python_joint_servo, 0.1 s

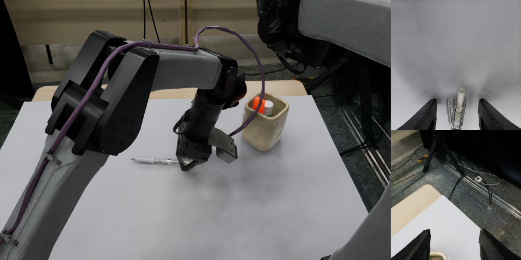R joints 12 89 74 -35 45 39, 408 -267 258, 59 -60 -54, -70 -71 1, 43. L joints -40 141 112 -72 -12 52, 348 -20 15, 0 27 -96, -100 6 1, 35. Camera -126 -25 578, 71 -3 -70, -4 -100 0
right.servo_j([0.202, 1.551, 1.289, -0.603, 0.783, 0.675])
right.gripper.move(0.043)
left.servo_j([-0.705, 2.458, 1.961, -1.250, -0.208, 0.907])
left.gripper.move(0.035)

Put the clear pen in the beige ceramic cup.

left.servo_j([-0.701, 2.460, 1.965, -1.246, -0.205, 0.904])
